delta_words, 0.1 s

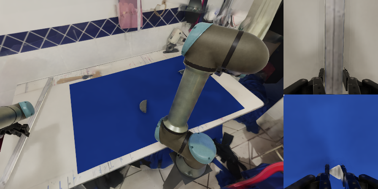R 444 759 762, 0 100 0, -67 0 -74, 23. L -703 775 373, 0 100 0, -99 0 -12, 38. Camera 821, -1 75 66, 100 1 0

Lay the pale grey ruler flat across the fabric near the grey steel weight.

R right 0 close 23 L right 33 away 42 cw 4 close 38
